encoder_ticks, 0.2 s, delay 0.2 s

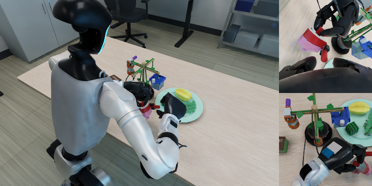R joints 11 -68 7 -24 -6 -12 -29, 219 -146 143, 13 79 -60, 81 26 52, 30, tips -34 65 133, -35 102 126, -59 42 53. L joints -16 3 -23 -16 53 -12 -19, 190 -70 125, -32 -70 -63, 61 -67 43, 13, tips 23 74 117, 24 96 119, 54 44 49. Camera -220 -413 694, 55 48 -68, 66 -75 0
2171,1277,2129,1779,1978,1914,1716,30,-34,65,133,-35,102,126,-59,42,53,1868,2079,1782,1871,2647,1907,1837,13,23,74,117,24,96,119,54,44,49

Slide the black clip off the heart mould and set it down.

2128,1320,2188,1781,1934,1944,1711,36,-34,65,133,-35,101,126,-59,42,53,1868,2079,1782,1871,2646,1907,1837,0,23,74,117,24,96,119,54,44,49
